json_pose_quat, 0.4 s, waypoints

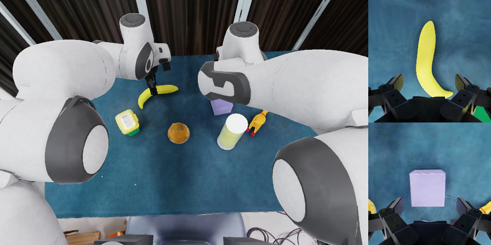R 583 -137 111, 0 -1 -100, 22 -98 1, 85. L 646 149 84, 1 -2 -100, -97 -25 0, 85. Camera 139 -3 871, 40 3 -92, 2 -100 -2
{"right": {"position": [0.583, -0.137, 0.111], "rotation": [0.006, 0.994, 0.110, 0.001], "gripper": 0.085}, "left": {"position": [0.646, 0.149, 0.084], "rotation": [0.006, 0.791, -0.611, 0.011], "gripper": 0.085}}

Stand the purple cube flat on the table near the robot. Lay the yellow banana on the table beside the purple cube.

{"right": {"position": [0.590, -0.133, 0.093], "rotation": [0.002, 0.993, 0.114, 0.000]}, "left": {"position": [0.654, 0.149, 0.066], "rotation": [-0.001, 0.794, -0.607, -0.001]}}
